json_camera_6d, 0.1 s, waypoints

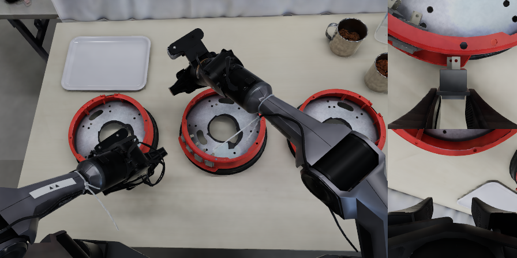R 2 -139 809, -22 -16 96, -84 54 -10, 55. L -140 111 811, -11 25 96, 81 -54 23, 24. Camera 853, -7 -38 -92
{"right": {"position": [0.002, -0.139, 0.809], "rotation": [0.502, 0.828, 0.250, -0.836, 0.538, -0.102], "gripper": 0.055}, "left": {"position": [-0.140, 0.111, 0.811], "rotation": [-0.573, -0.805, 0.150, 0.812, -0.535, 0.232], "gripper": 0.024}}

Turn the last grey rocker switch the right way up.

{"right": {"position": [-0.058, -0.128, 0.809], "rotation": [0.503, 0.806, 0.311, -0.818, 0.561, -0.130], "gripper": 0.056}, "left": {"position": [-0.140, 0.112, 0.812], "rotation": [-0.570, -0.809, 0.146, 0.814, -0.532, 0.231], "gripper": 0.017}}
